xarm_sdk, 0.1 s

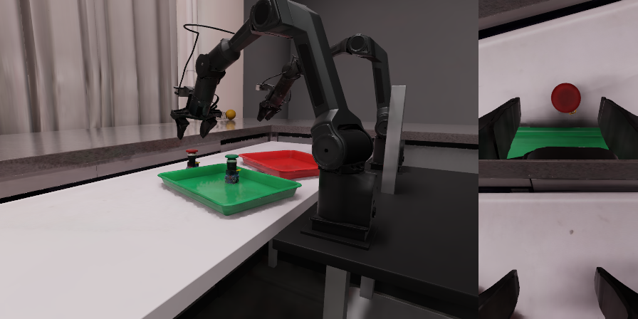R 470 -302 159, 56 -2 -83, -1 -100 1, 65. L 484 131 128, 50 -16 -85, -32 -95 -1, 71. Camera -120 795 224, 53 -82 -19, -84 -55 1
right.set_servo_cartesian([469.8, -301.6, 159.1, 179.0, -33.8, -0.1])
right.set_gripper_position(552)
left.set_servo_cartesian([484.5, 130.7, 128.4, -179.1, -31.3, -19.3])
left.set_gripper_position(606)

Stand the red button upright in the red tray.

right.set_servo_cartesian([471.9, -312.4, 149.7, 179.6, -32.9, -2.1])
right.set_gripper_position(553)
left.set_servo_cartesian([483.3, 128.7, 127.4, -179.7, -31.0, -19.1])
left.set_gripper_position(610)
